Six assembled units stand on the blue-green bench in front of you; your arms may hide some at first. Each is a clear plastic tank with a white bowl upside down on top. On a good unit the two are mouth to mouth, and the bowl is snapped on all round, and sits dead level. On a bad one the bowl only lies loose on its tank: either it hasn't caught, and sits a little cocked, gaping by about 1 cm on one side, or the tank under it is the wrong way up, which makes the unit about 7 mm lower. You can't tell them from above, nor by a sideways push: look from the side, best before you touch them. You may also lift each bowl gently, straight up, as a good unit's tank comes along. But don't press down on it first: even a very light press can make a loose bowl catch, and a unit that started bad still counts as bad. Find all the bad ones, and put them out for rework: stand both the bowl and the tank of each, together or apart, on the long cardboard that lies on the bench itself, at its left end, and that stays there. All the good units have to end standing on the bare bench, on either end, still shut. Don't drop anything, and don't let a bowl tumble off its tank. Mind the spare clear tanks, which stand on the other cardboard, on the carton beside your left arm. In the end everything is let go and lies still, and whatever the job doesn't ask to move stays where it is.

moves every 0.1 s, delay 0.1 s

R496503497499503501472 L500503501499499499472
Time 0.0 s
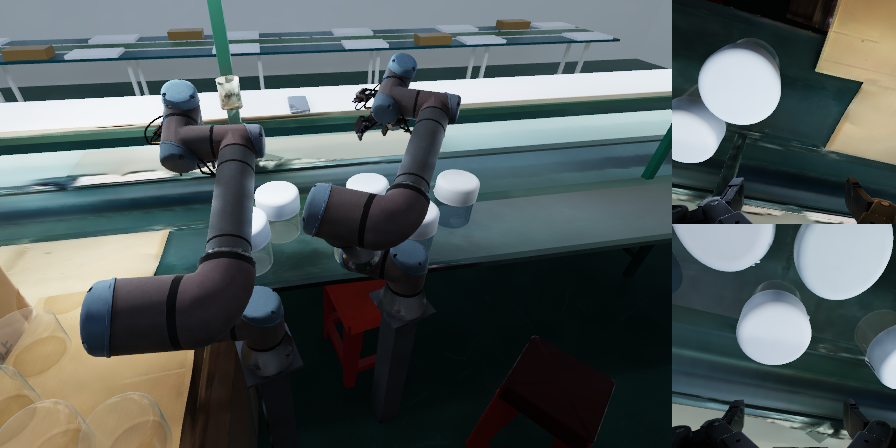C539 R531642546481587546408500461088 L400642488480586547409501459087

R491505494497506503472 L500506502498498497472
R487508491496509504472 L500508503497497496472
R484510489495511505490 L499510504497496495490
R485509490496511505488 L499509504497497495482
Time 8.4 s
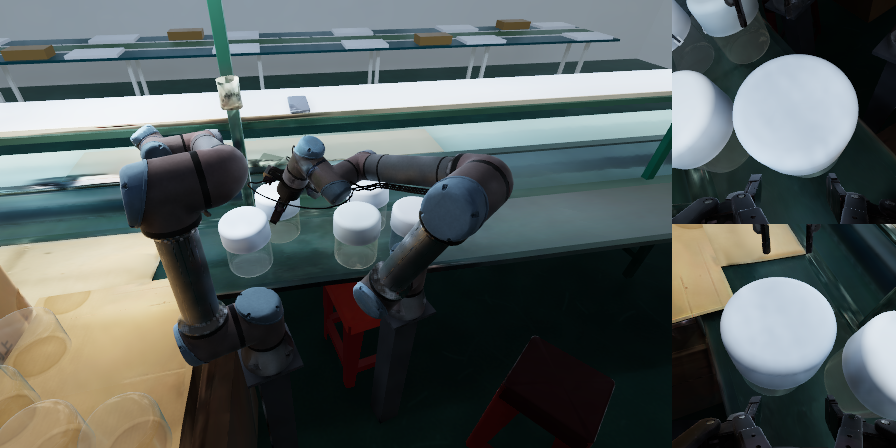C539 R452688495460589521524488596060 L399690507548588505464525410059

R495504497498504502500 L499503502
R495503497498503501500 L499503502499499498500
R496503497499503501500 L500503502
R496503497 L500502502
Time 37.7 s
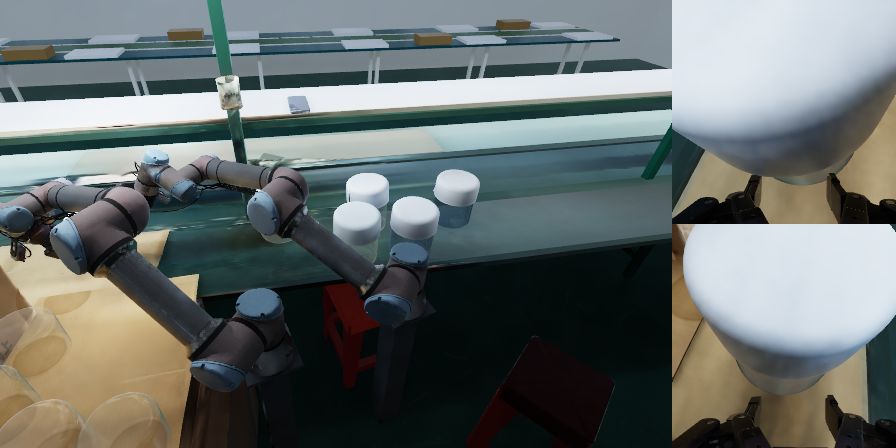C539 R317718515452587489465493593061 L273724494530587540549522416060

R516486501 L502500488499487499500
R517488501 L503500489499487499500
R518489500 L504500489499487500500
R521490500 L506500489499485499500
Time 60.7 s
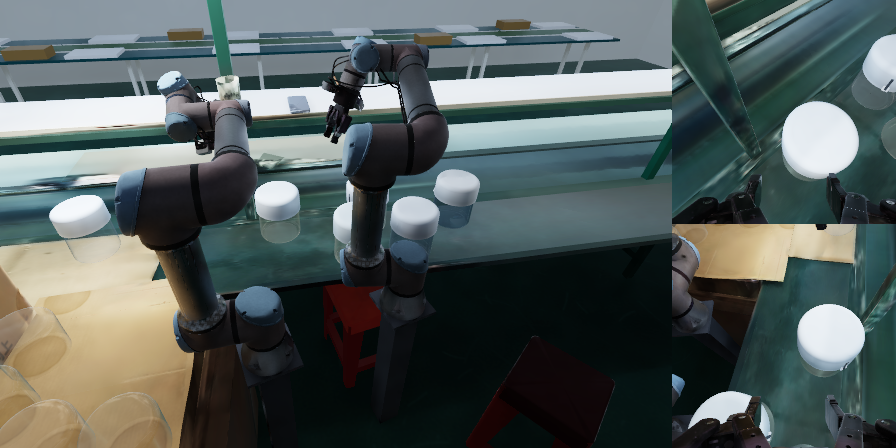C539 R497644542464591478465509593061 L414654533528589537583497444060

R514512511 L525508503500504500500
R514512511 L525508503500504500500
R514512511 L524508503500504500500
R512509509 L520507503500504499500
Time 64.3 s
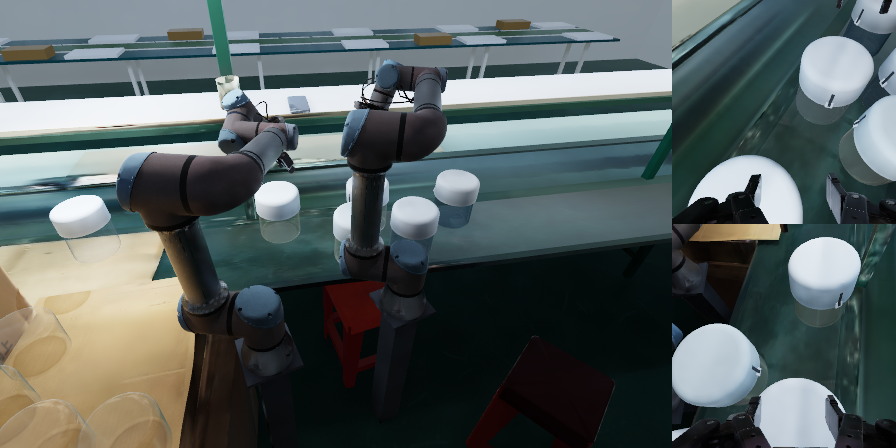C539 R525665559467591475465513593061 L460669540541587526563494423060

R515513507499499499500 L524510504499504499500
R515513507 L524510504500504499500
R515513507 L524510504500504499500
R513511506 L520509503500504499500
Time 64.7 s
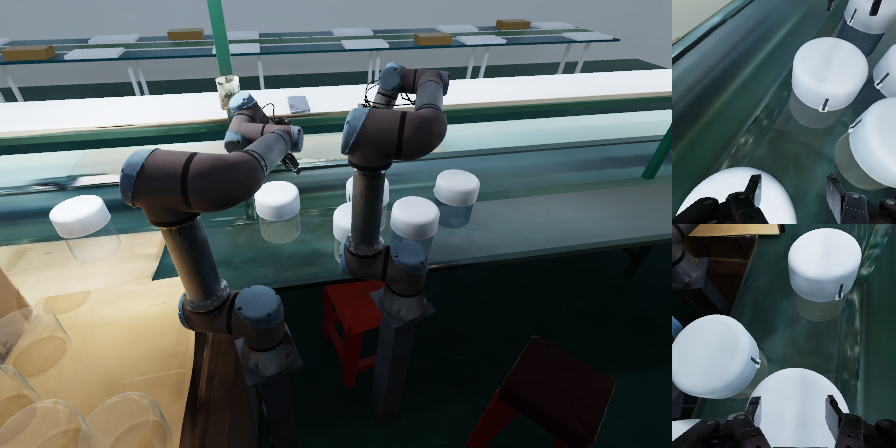C539 R529668561468591475465513593061 L466671541542587525561493421060

R513512505 L520509504499504500500
R513512505 L520509504499504500500
R514513505 L521510504499504500500
R514513506 L522509505500504499500
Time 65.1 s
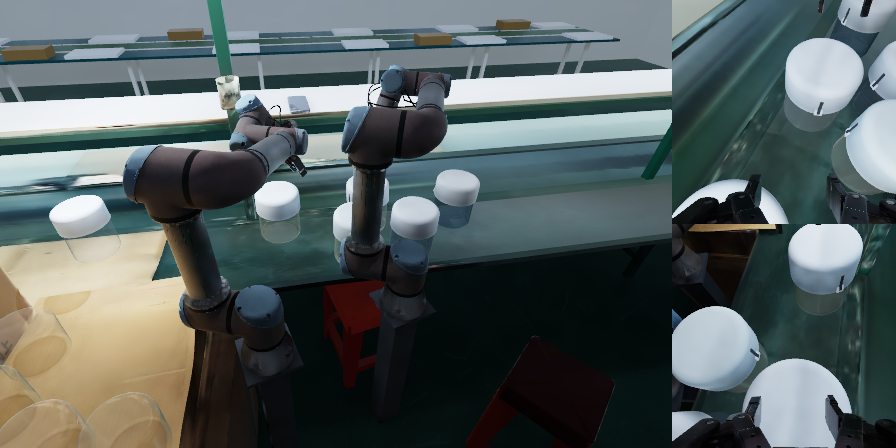C539 R532671562468591474464514592061 L470674541544587523558492419060

R515513506 L523509505500504499500
R515514506499500499500 L524509505500504499500
R515514506 L524510504500504499500
R515514506 L524511504499504499500
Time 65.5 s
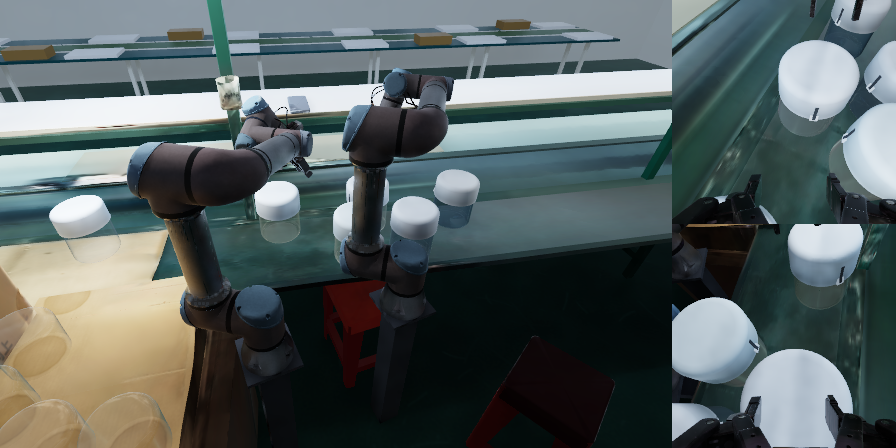C539 R535674563469591474464514592061 L476675543545587522555492417060

R513511505 L520509503499504500500
R513511505 L519509503499504500500
R513512505 L520509504500504500500
R514513505 L521508505500504499500
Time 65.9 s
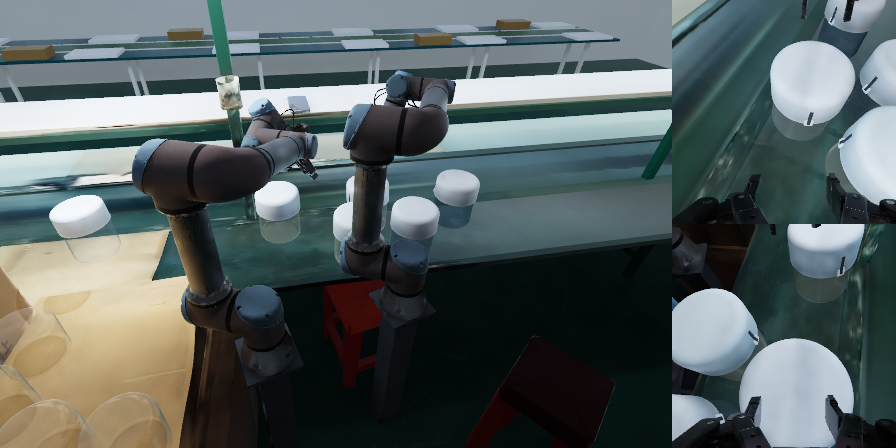C539 R539676564469591474464514592061 L480678543546587520553491415060

R515514505 L523509505500504499500
R515514505499500500500 L523509505500504499500
R515514505 L524509505500504499500
R515514505 L524509505500504499500
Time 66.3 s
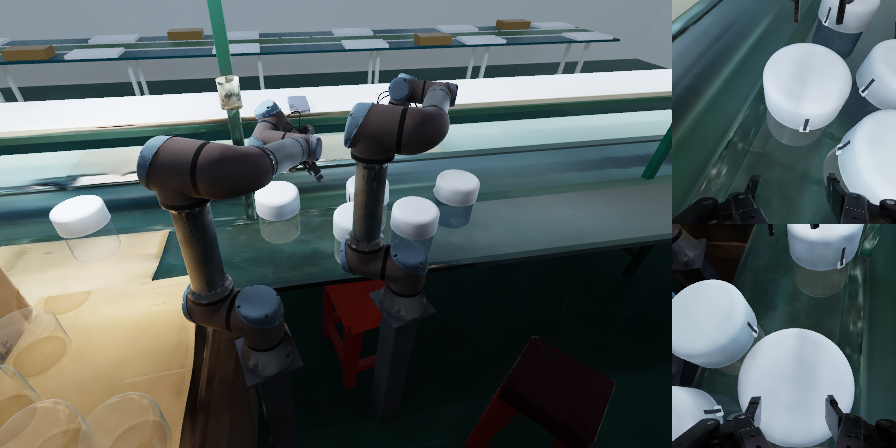C539 R542679565469591474464515592061 L485680544547586518550491414060

R516514505 L524510505500504499500
R513511504 L519508504500503500500
R513511504499500499500 L519508504500504500500
R513512504 L520508505500504500500
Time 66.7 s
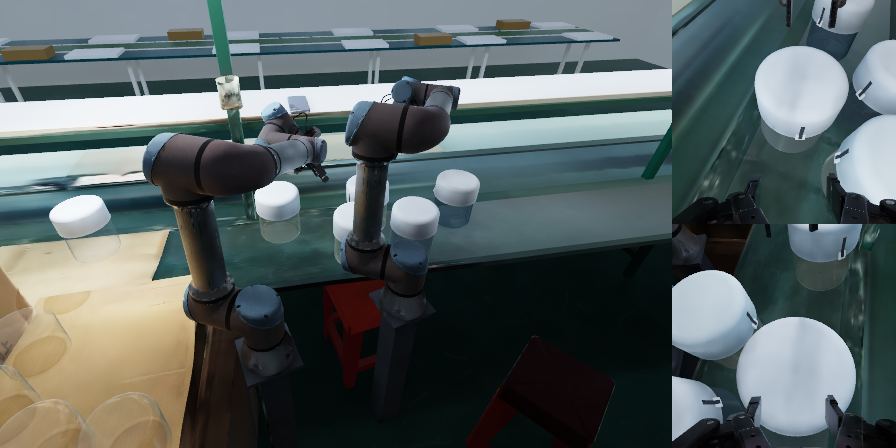C539 R545682567469591473464515592061 L491682545548586517547491412060

R514513505 L521509505500504499500
R515514505 L522509505500504499500
R515514505 L523509505500504499500
R515513505 L523509505500504499500
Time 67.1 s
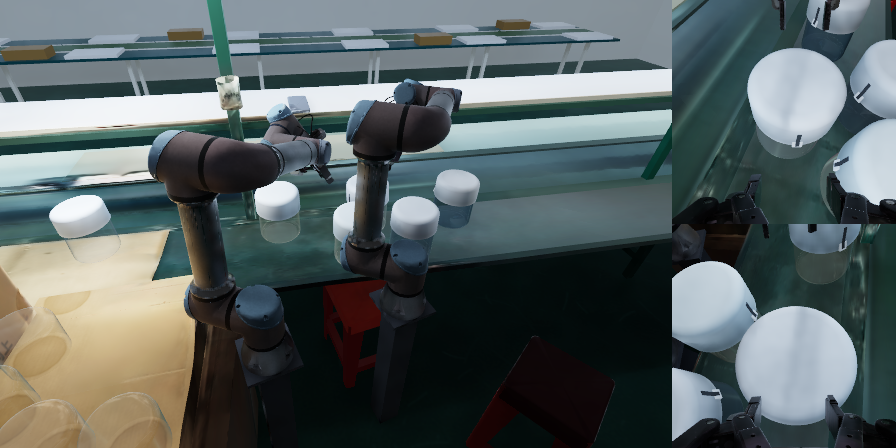C539 R548684568470591473465516592061 L495684546549586515545491411060

R514513504 L522509505500504499500
R513512504 L520508505500504500500
R512511503499500499500 L518508504500504500500
R510510503 L515506504499503500500
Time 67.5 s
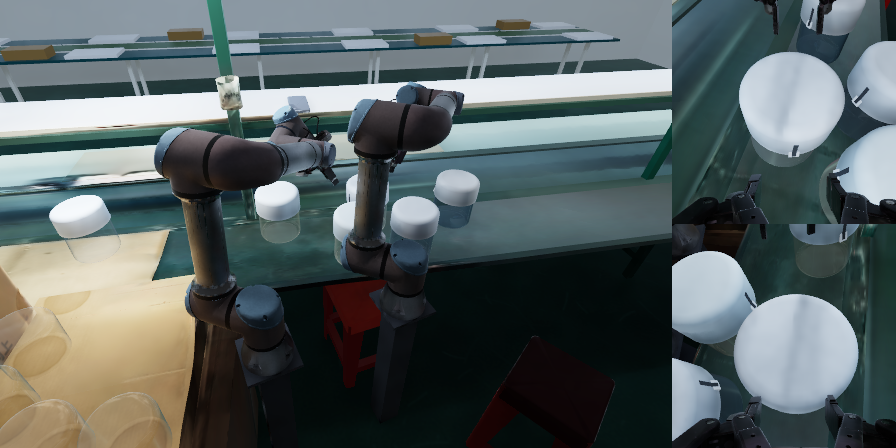C539 R552687569470591473465516592061 L500686548550586514542490410060

R509509503 L514506503
R508508503 L513505503500502499500
R508508502 L512505502
R507507502 L512505502500502499500
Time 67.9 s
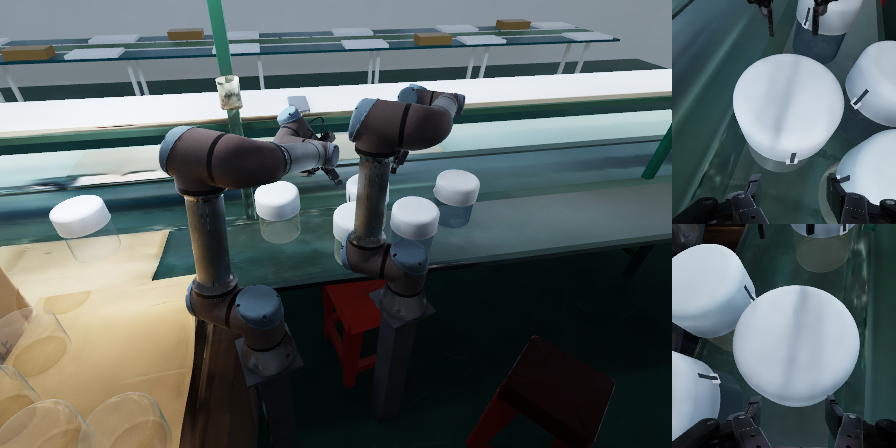C539 R554689569471591472465516592061 L503687548550586513540490409060

R507507502 L511505502
R506506502 L510505502
R506506502 L509504502500502500500
R505506501 L508503502
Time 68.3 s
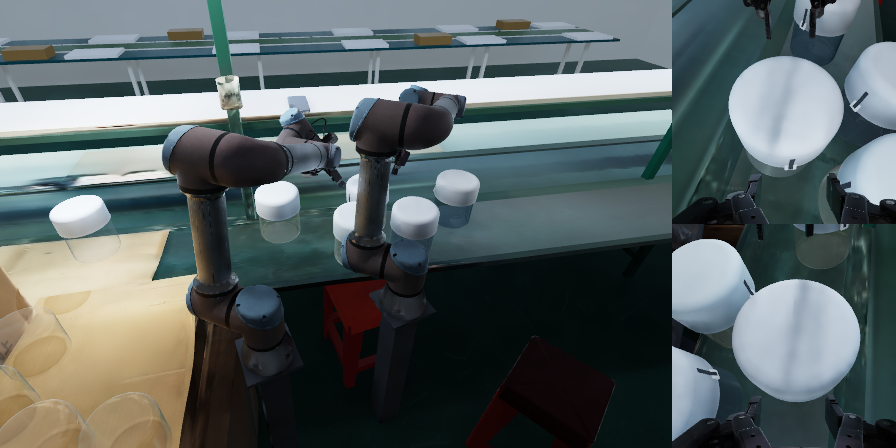C539 R555690570471591472465517592061 L506688549551585512539490408060

R505505501 L508503502
R505505501 L507502502
R504505501 L507502501
R504504501 L506502501500502500500
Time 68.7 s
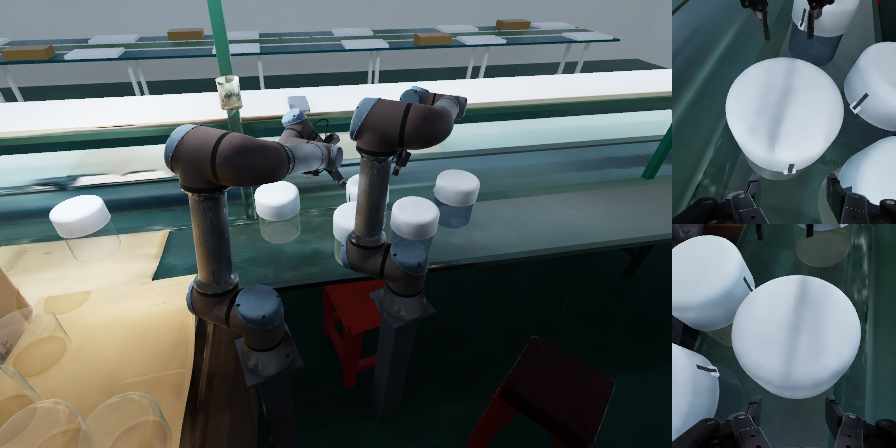C539 R556691570471591472465517592061 L507689549551585511538490408060

R503504501 L505502501
R503504501 L505502501
R503504501 L505502501
R503504501 L505503501
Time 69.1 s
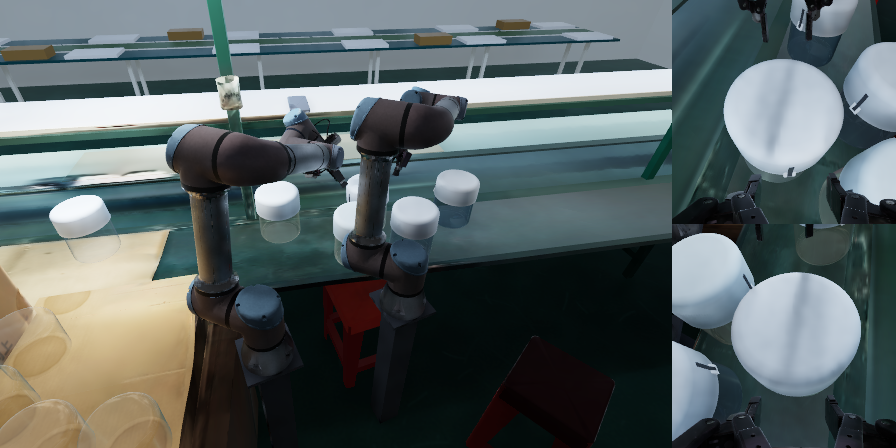C539 R557692570471591472465517592061 L508689549551585511537490408060

R503504501 L505503501
R503504501 L505503501
R503504501 L505502501
R503503501 L505502501
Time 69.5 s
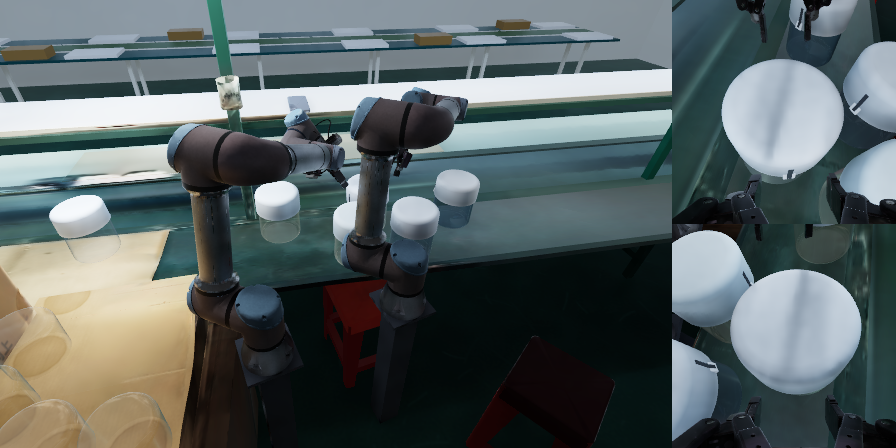C539 R558693570471591472465517592061 L509690550551585511536490407060

R503503501 L505502501500501500500
R502502500 L504501501
R502502500 L503501501
L503501501
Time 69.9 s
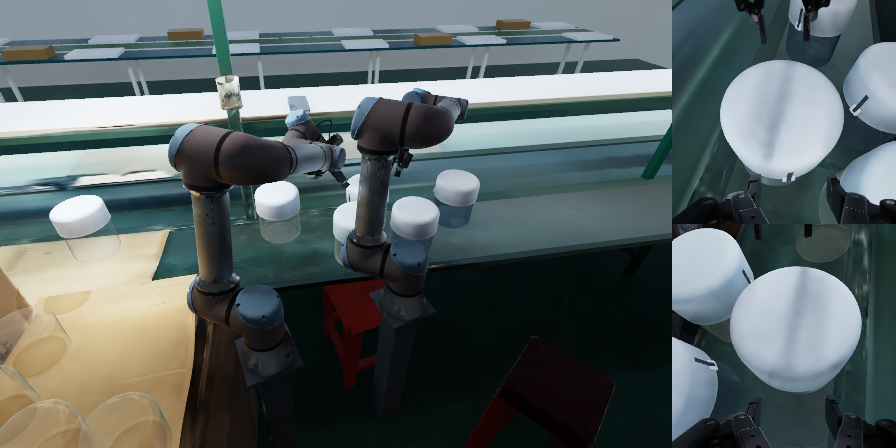C539 R558693571471591472465517592061 L510690550551585511536490407060

L502501500
L502501500
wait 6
R499505500 L499506500
R500511500 L500512500
R500517500 L500517500
R500521500 L499522499
